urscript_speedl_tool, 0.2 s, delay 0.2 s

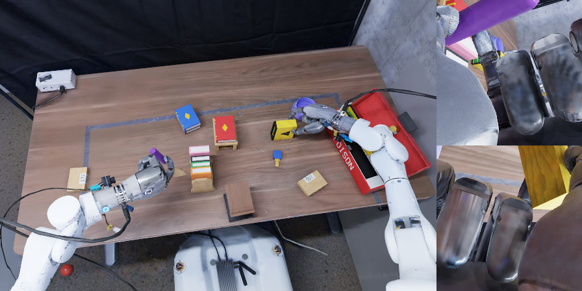R 277 961 546, -53 85 -6, 11 -1 -99, 28, tips -52 -146 239, -49 -184 239, -25 -147 137, -3 -149 134, 15 -155 126. L -171 808 346, 3 30 95, 94 -34 8, 14, tips -67 156 224, -70 181 226, -35 153 129, -16 156 127, 5 164 120. Camera 1038, 0 90 44, 100 0 0

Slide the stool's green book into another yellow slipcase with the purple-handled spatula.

speedl(in_tool([-0.002, 0.001, 0.002, 0.00, 0.00, 0.00]), a=5) # right
rq_move(255) # right
set_thumb([0.000, 0.000, 0.000]) # right
set_index([0.000, 0.000, 0.000]) # right
set_middle([0.000, 0.000, 0.000]) # right
set_ring([0.000, 0.000, 0.000]) # right
set_little([0.000, 0.000, 0.000]) # right
speedl(in_tool([0.000, 0.000, 0.000, 0.00, 0.00, 0.00]), a=5) # left
rq_move(255) # left
set_thumb([0.000, 0.000, 0.000]) # left
set_index([0.000, 0.000, 0.000]) # left
set_middle([0.000, 0.000, 0.000]) # left
set_ring([0.000, 0.000, 0.000]) # left
set_little([0.000, 0.000, 0.000]) # left
